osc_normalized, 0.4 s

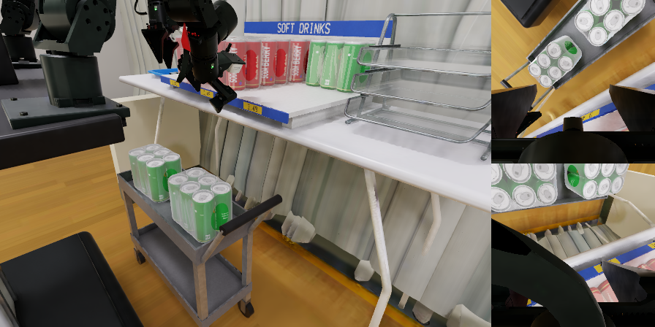R 309 -103 46, 37 46 -81, -7 88 47, 86. L 291 75 120, -13 -25 -96, 65 71 -27, 86. Camera -86 -667 205, 61 65 -45, 73 -68 2

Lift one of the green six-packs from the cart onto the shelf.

[-0.138, -0.144, -0.265, 0.013, -0.074, 0.069, -1.00, -0.104, -0.062, -0.307, 0.065, -0.057, -0.286, -1.00]
